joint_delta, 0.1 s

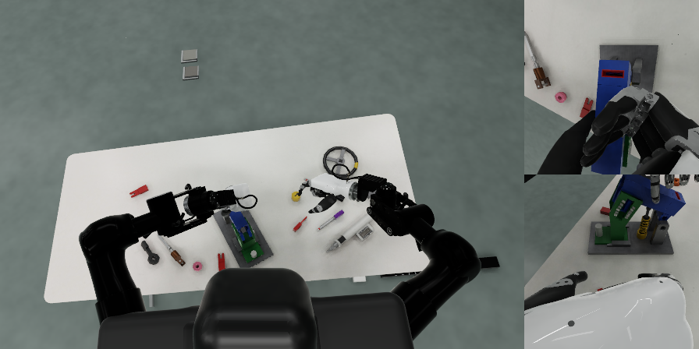R joints 60 -50 3 77 -70 12 26, 394 -172 170, -34 74 -58, 91 42 0, 56, tips -35 106 225, -28 177 203, -40 120 159, -60 125 150, -80 130 142. L joints -89 19 5 -85 113 -36 -12, 389 53 145, -16 20 -97, 41 -88 -25, 36, tips 36 117 224, 31 171 207, 41 123 159, 61 128 151, 82 135 145. Camera 22 -29 1224, 41 -1 -91, -6 -100 -2

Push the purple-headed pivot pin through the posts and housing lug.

R500500500500500500500502t500501500i500500500m500500500l500500500 L506497503503503506501464t500500500i500500500
